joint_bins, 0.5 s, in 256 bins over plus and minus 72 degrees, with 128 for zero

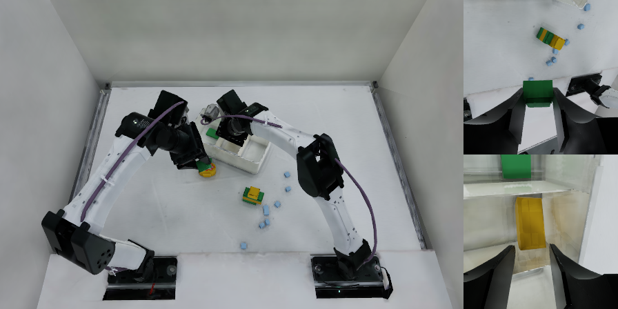R joints 39 134 116 -44 7 -32, 448 11 72, 44 22 -87, 86 -39 34, 40. L joints -27 80 85 -68 11 -44, 242 122 247, 32 -39 -86, 18 -87 46, 31. Camera -173 42 969, 52 -1 -86, -1 -100 0

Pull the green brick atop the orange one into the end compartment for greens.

130 119 148 102 126 131 108 151 164 174 113 127 183 0
